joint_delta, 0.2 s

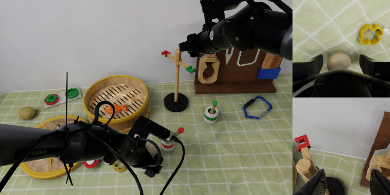R joints 24 109 -94 -21 30 29, 520 -104 233, 76 17 -63, 23 -97 1, 42. L joints -36 106 -51 -3 13 2, 314 54 22, 35 -27 -89, 61 79 0, 76. Camera 18 20 539, 71 4 -70, -1 -100 -7

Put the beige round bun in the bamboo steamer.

R509490498565508422499 L496506494506490494501
